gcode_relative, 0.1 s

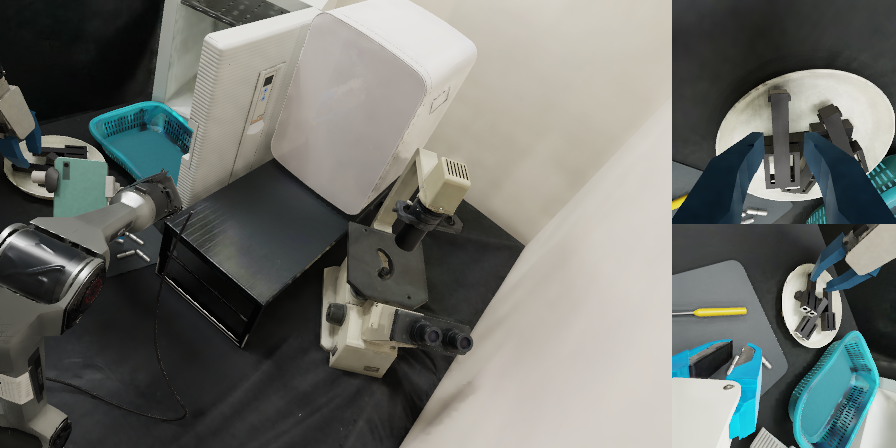R 315 12 77, 9 59 -80, 56 64 53, 18. L 317 249 58, 20 -13 -97, 85 51 11, 32. Camera -108 -560 879, 71 23 -67, 57 -75 35

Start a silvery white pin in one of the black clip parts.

T1 G91 G1 X0.7 Y-1.7 Z-0.9 A-2.8 B-4.8 C9.0 S17.5
T2 G91 G1 X-1.7 Y0.2 Z0.1 A-0.2 B0.5 C-0.3 S31.3
